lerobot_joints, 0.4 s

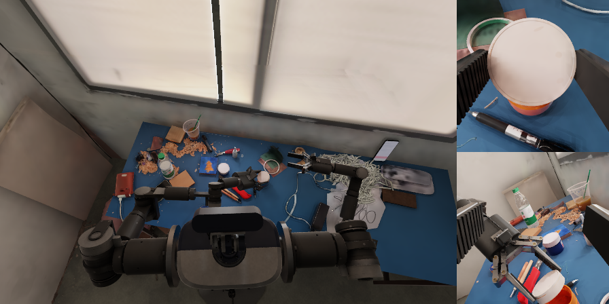R joints -94 66 118 -97 116 98 -48, 427 -289 240, 26 97 0, 85 -23 -47, 73. L joints 39 92 1 -94 -20 50 -40, 400 -184 87, 33 -72 -62, -91 -41 0, 63. Camera -80 -3 1310, 46 0 -89, -4 -100 -1
{"right_j1.pos": -93.8, "right_j2.pos": 65.6, "right_j3.pos": 118.1, "right_j4.pos": -96.6, "right_j5.pos": 115.6, "right_j6.pos": 97.8, "right_j7.pos": -48.1, "right_grip.pos": 97, "left_j1.pos": 39.3, "left_j2.pos": 91.7, "left_j3.pos": 0.7, "left_j4.pos": -94.3, "left_j5.pos": -19.9, "left_j6.pos": 49.8, "left_j7.pos": -40.4, "left_grip.pos": 84}

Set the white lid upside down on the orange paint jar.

{"right_j1.pos": -93.6, "right_j2.pos": 65.6, "right_j3.pos": 118.0, "right_j4.pos": -97.1, "right_j5.pos": 115.3, "right_j6.pos": 97.4, "right_j7.pos": -47.3, "right_grip.pos": 100, "left_j1.pos": 41.5, "left_j2.pos": 92.2, "left_j3.pos": 0.5, "left_j4.pos": -91.3, "left_j5.pos": -18.9, "left_j6.pos": 47.3, "left_j7.pos": -39.5, "left_grip.pos": 76}
